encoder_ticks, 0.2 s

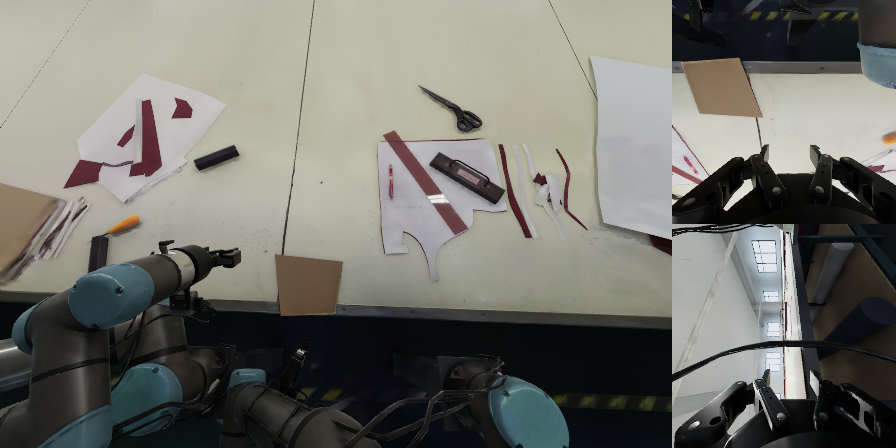R joints 181 -42 97 -56 -155 92, 105 76 38, 91 -42 -1, 1 4 -100, 66. L joints 24 -149 148 -102 -65 -63, 299 285 185, 47 0 -88, 0 100 0, 68. Camera 122 -10 794, 39 3 -92, 4 -100 -1
4102,1568,3157,1406,289,3091,66,2317,357,3737,885,1313,1329,68

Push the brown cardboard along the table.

4103,1570,3153,1410,290,3094,67,2317,357,3737,885,1313,1329,67
